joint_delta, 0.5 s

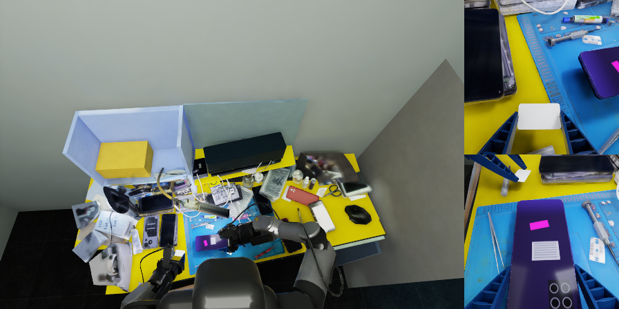R joints -65 -46 102 -81 17 -22 -22, 311 14 49, -4 76 -64, 100 4 -3, 73. L joints 21 55 -37 -125 -20 29 24, 259 210 52, 69 -24 -69, -20 -97 14, 46. Camera 63 -42 1348, 49 -2 -87, -6 -100 -1

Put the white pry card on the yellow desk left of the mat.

R497556479623544390495485 L518468513520471527498486
